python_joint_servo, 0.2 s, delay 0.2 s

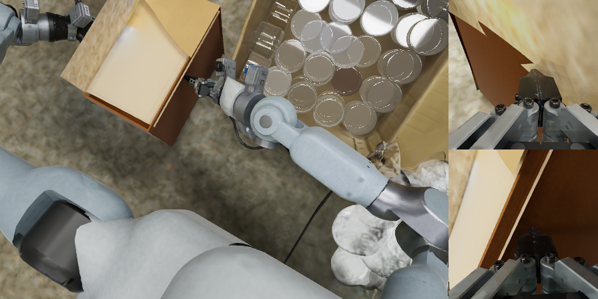R joints -9 80 -61 88 109 -15 18, 361 322 316, 10 84 -54, 51 -50 -69, 0. L joints 81 -11 -12 -57 -70 -24 65, 389 533 305, 59 -63 -50, -69 -72 9, 0. Camera 117 70 1199, 14 8 -99, 50 -86 0
right.servo_j([-0.159, 1.389, -1.072, 1.533, 1.908, -0.269, 0.311])
right.gripper.move(0.000)
left.servo_j([1.415, -0.192, -0.204, -1.002, -1.229, -0.412, 1.139])
left.gripper.move(0.000)

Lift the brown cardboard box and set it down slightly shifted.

right.servo_j([-0.155, 1.398, -1.060, 1.537, 1.903, -0.264, 0.291])
left.servo_j([1.398, -0.204, -0.208, -1.011, -1.227, -0.419, 1.169])
